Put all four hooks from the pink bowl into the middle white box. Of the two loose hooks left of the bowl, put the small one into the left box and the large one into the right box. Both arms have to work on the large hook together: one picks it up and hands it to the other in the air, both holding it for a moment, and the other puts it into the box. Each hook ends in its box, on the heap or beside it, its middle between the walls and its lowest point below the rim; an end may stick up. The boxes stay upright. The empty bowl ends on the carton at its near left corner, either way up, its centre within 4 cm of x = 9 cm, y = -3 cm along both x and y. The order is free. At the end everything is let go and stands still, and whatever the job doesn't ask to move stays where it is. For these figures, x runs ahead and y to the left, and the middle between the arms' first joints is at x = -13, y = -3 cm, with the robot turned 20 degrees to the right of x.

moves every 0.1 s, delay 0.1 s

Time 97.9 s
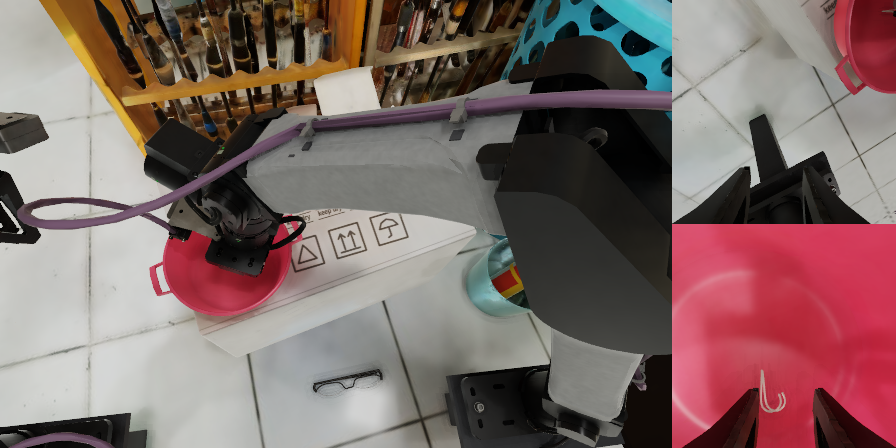C564 R475628299481598508525497597028 L425593290524597492592474471027

R498498496
R498498497
R498498497
R498498498
R498498498
R498498498
R498498498
R498498498
R498498498
R498498498
R498498499
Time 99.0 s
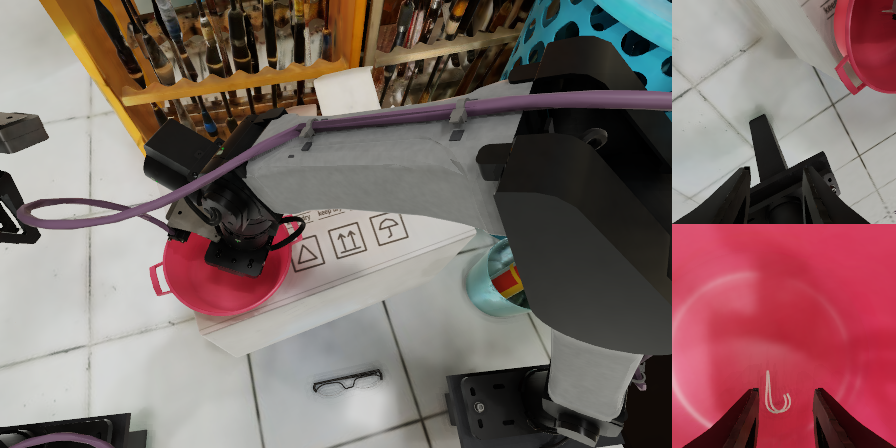C564 R474628298481598507525498597028 L425593290524597492592474471027

R498498500
R499498500
R498498500
R498500498500498500500
R498503497
R498505495499497500500
R499508496499497499500
R501511496499498498500
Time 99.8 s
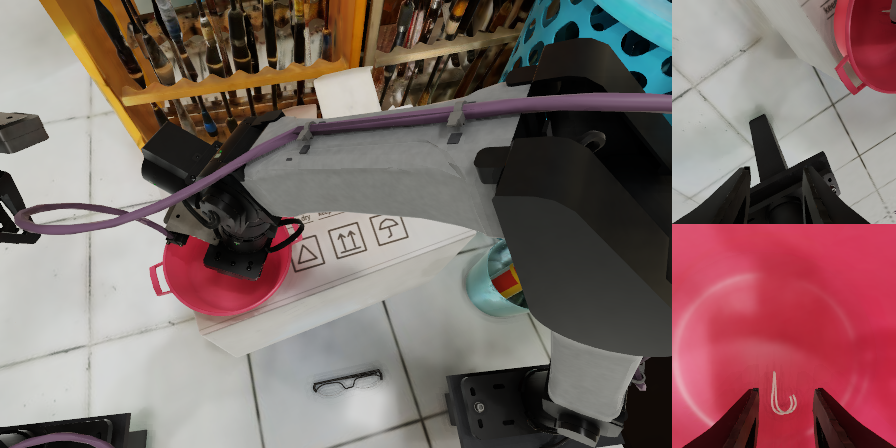C564 R474628297481598505522499597028 L425593290524597492592474471027

R502511497499499497500
R502510498
R502510498499500498500
R502509499
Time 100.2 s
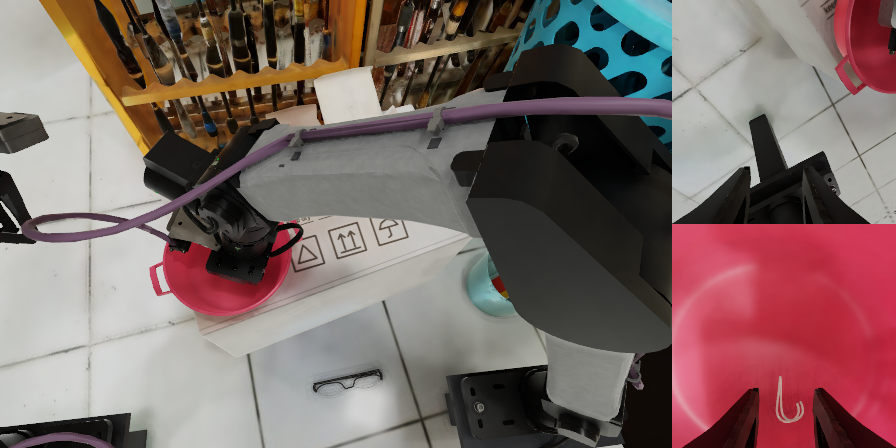C564 R475631297483599504522500598028 L425593290524597492592474471027

R503510499499500498500
R503511499499500497500
R503512498499500497500
R503512498499500497500
